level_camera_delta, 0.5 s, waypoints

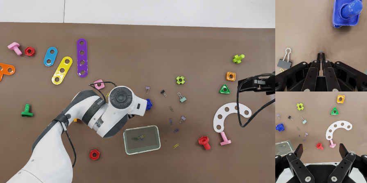R 372 537 86, -1 100 -2, 100 1 -8, 88. L -34 871 61, 0 100 -1, 49 -1 -87, 7. Camera 883, 3 99 15, 100 -3 0

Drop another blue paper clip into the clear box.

L542394398500500500494
